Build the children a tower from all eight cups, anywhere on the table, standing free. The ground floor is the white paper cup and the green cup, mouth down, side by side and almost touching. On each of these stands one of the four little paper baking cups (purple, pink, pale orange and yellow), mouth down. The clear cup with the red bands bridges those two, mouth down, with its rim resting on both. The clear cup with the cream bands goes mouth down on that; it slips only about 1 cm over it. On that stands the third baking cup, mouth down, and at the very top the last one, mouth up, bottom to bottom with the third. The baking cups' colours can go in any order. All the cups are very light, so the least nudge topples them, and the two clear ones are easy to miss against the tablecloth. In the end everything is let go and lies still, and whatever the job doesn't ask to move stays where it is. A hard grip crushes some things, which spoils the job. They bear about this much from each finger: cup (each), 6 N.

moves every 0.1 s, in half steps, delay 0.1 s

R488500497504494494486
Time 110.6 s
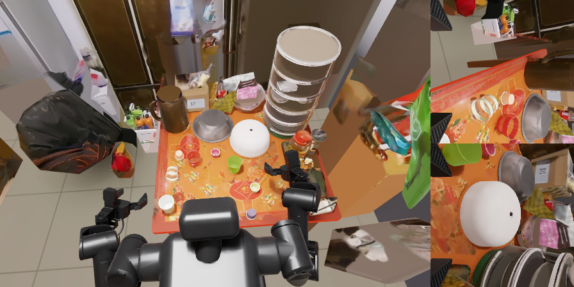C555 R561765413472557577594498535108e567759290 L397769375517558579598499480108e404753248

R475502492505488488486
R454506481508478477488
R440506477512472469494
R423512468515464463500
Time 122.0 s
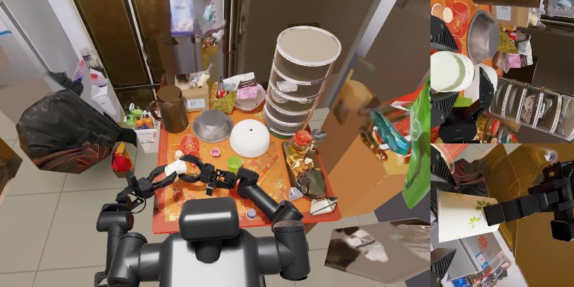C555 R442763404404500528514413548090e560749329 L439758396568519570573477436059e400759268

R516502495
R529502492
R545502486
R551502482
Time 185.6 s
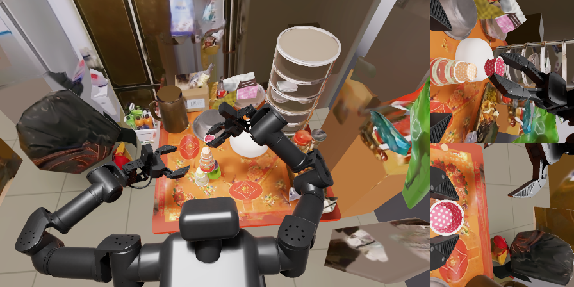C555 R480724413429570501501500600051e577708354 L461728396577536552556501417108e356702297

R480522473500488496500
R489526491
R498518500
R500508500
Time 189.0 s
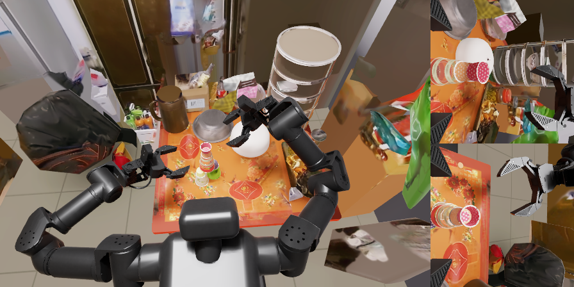C555 R497713410427569494491499600108e588701350 L461728395577536552555501417108e356702297

hold
hold
hold
hold
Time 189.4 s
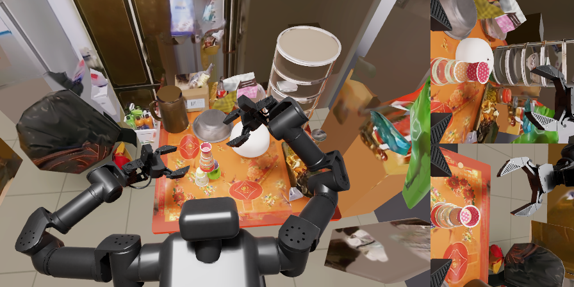C555 R497713410427568494491499600108e588701350 L461728395577536552555501417108e356702297

hold
hold
hold
hold
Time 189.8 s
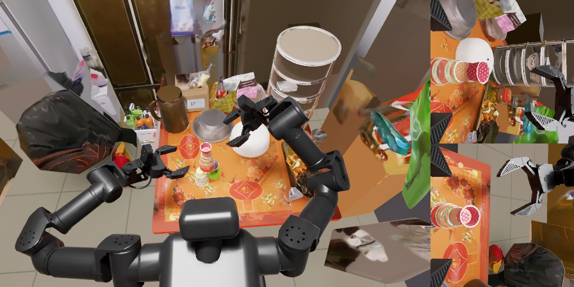C555 R497713410427568494491499600108e588701350 L461728395577536552555501417108e356702297

hold
hold
hold
hold
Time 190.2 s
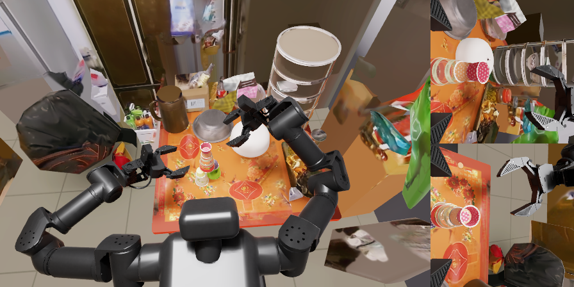C555 R497713410427568494491499600108e588701350 L461728395577536552555501417108e356702297

done
